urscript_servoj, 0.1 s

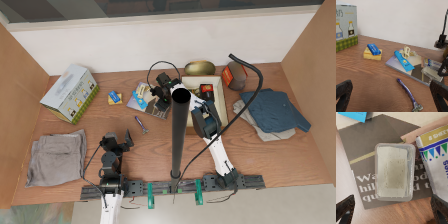R joints 30 137 116 -55 -7 -22, 445 21 68, 16 21 -97, 79 -62 0, 86. L joints -3 2 0 -7 -3 -12, 239 250 173, 99 1 -16, 4 -98 19, 94. Camera -104 18 1007, 47 -2 -88, -6 -100 -2
servoj([0.5239, 2.3879, 2.0279, -0.9680, -0.1170, -0.3821]) # right
rq_move(22) # right
servoj([-0.0521, 0.0322, 0.0039, -0.1304, -0.0479, -0.2048]) # left
rq_move(0) # left

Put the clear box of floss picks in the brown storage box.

servoj([0.5333, 2.3834, 2.0392, -0.9587, -0.1294, -0.3874]) # right
rq_move(19) # right
